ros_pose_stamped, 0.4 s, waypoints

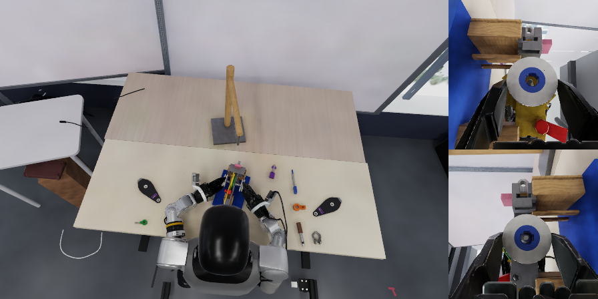R 281 -65 84, 81 59 -2, -3 1 -100, 50. L 295 16 87, 59 -80 -2, 3 -1 100, 49. Camera -91 8 1041, 49 1 -87, 7 -100 2
right_pose: {position: {x: 0.2809, y: -0.0648, z: 0.0839}, orientation: {x: -0.632, y: 0.331, z: -0.310, w: 0.628}}
right_gripper: {position: 0.0496}
left_pose: {position: {x: 0.2949, y: 0.0159, z: 0.0866}, orientation: {x: 0.677, y: 0.231, z: 0.211, w: 0.666}}
left_gripper: {position: 0.0495}

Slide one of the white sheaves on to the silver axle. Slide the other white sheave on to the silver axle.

right_pose: {position: {x: 0.2824, y: -0.0567, z: 0.0839}, orientation: {x: -0.635, y: 0.328, z: -0.312, w: 0.626}}
right_gripper: {position: 0.0376}
left_pose: {position: {x: 0.2934, y: 0.0078, z: 0.0866}, orientation: {x: 0.676, y: 0.233, z: 0.209, w: 0.667}}
left_gripper: {position: 0.0383}
